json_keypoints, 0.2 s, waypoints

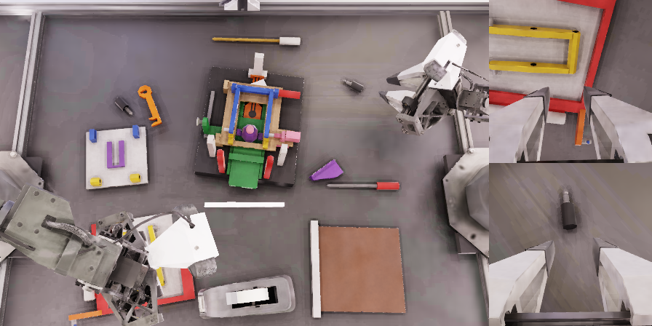R 207 -279 61, 46 62 -64, 81 -59 1, 29. L -124 156 130, -1 1 -100, -94 -33 0, 25. Camera -161 14 798, 30 -2 -96, -1 -100 1
{"right": {"points": [151.8, -352.8, 137.5, 187.2, -264.4, 60.5, 226.6, -293.1, 61.0]}, "left": {"points": [-123.5, 155.2, 250.1, -145.5, 148.8, 130.2, -103.3, 163.8, 130.0]}}

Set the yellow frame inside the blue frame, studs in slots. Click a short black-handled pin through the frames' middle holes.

{"right": {"points": [150.4, -352.0, 133.6, 183.2, -263.2, 55.8, 223.1, -291.5, 55.7]}, "left": {"points": [-133.3, 159.9, 223.8, -152.8, 155.8, 103.3, -109.7, 168.7, 104.3]}}
